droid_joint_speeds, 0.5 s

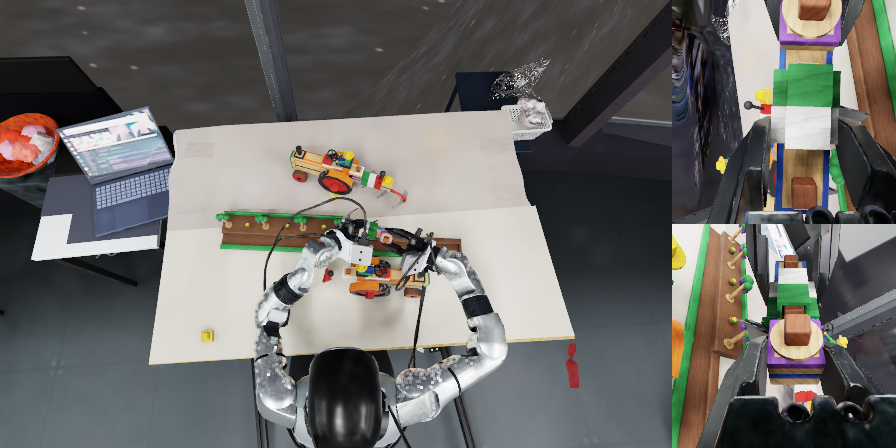R joints -52 -72 43 14 35 -34 37, 363 -117 221, 51 84 -20, 62 -20 76, 31. L joints -74 24 -31 2 23 25 -68, 384 -58 219, 51 -66 -56, -62 17 -76, 37. Camera 77 4 1031, 37 1 -93, -3 -100 -2

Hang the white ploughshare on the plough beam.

[0.00, 0.00, 0.00, 0.00, 0.00, 0.00, 0.00, 0.79, -0.01, -0.04, -0.03, -0.01, 0.02, 0.04, 0.01, 0.71]
